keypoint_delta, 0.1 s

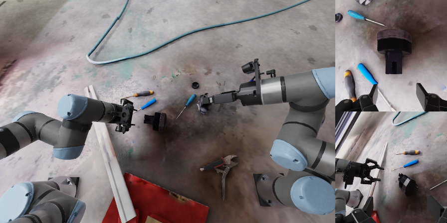R 151 474 251, -78 60 16, 60 66 45, 88. L -159 648 246, 38 90 23, -14 30 -94, 67. Camera 785, 0 92 39, 100 0 0

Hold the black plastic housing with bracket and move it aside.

R481512500498490491489495494 L513523504498502494503500502
